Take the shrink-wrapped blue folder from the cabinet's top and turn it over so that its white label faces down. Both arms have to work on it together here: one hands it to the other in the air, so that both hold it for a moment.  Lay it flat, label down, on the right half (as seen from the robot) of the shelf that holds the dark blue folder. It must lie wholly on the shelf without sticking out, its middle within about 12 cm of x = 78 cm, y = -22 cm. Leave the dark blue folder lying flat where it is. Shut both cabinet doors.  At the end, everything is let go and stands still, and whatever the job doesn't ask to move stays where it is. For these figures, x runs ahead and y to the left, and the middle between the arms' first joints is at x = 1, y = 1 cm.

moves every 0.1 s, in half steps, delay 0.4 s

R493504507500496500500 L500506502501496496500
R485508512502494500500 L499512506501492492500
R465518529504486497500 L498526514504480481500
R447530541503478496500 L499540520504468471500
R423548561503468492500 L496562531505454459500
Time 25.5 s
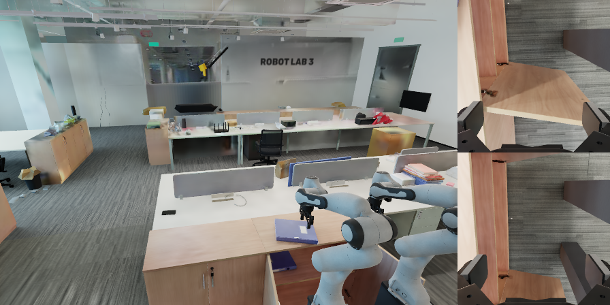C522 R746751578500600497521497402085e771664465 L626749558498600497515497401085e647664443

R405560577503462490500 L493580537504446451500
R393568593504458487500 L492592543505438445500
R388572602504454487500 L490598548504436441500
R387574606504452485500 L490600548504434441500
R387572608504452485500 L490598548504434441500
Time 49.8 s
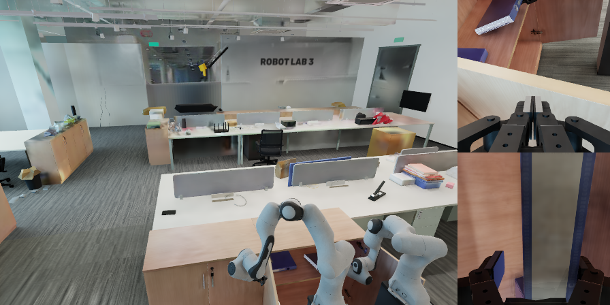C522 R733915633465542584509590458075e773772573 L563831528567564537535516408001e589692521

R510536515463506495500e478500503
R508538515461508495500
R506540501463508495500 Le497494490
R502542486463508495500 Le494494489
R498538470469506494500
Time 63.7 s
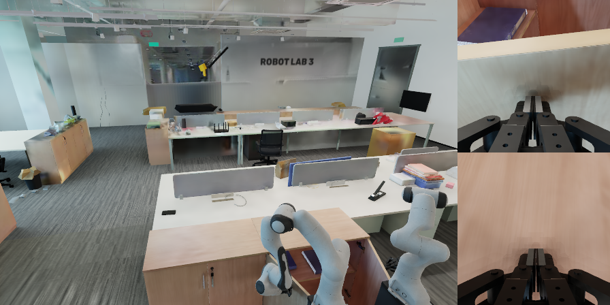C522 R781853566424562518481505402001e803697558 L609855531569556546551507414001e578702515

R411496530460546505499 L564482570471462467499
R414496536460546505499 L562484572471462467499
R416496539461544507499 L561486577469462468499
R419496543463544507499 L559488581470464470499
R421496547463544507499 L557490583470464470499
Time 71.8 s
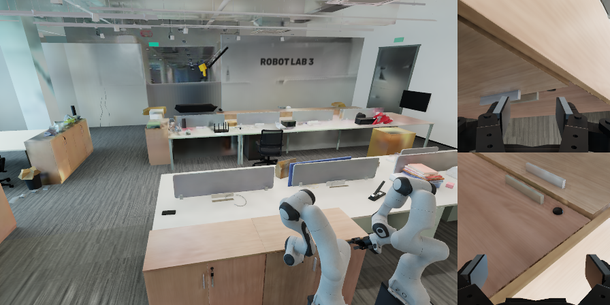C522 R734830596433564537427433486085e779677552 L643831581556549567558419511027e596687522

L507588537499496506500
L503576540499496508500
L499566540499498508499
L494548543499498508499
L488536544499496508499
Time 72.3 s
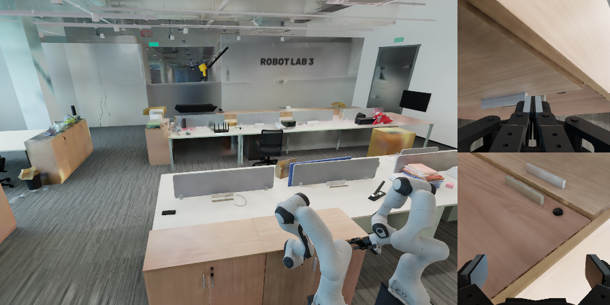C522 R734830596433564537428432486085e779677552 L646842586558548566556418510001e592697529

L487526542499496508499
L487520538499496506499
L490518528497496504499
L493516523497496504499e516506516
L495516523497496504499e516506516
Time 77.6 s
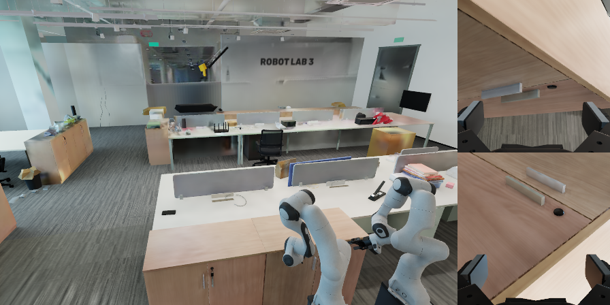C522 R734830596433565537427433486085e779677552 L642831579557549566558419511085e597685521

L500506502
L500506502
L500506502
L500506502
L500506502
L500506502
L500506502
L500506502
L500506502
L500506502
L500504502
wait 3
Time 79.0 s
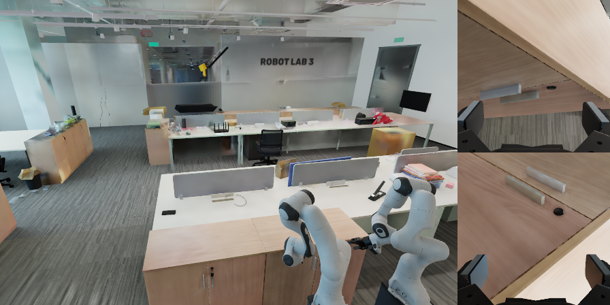C522 R734830596433565537427433486085e779677552 L643831580557549566557419510085e597686522

done
